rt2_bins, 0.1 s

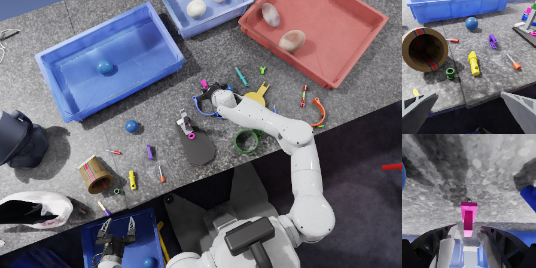R 680 -178 60, 71 3 -70, -5 100 -1, 30. L 249 410 126, 75 -31 -59, -36 -93 2, 79. Camera 191 77 1257, 22 -10 -97, -41 -91 0

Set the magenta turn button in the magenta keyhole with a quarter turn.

0 129 128 127 128 128 128 160 128 128 128 128 128 128 0
